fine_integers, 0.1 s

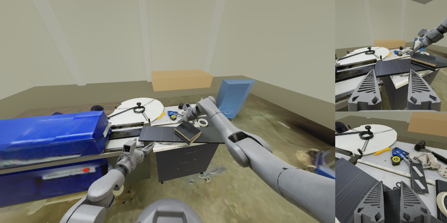R 743 -88 95, 51 30 -81, 51 -86 0, 61. L 458 180 158, 91 -16 -37, -17 -99 0, 119. Base. Camera 54 23 682, 82 2 -57, 3 -100 1
74291,-8775,9549,-27420,-7499,-8993,6063,45809,18027,15838,25146,-2167,17001,11921,0,0,0

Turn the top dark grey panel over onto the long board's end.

73401,-10122,9640,-27420,-7499,-8993,6072,45822,18030,15827,25150,-2166,17003,11921,-5,-4,4
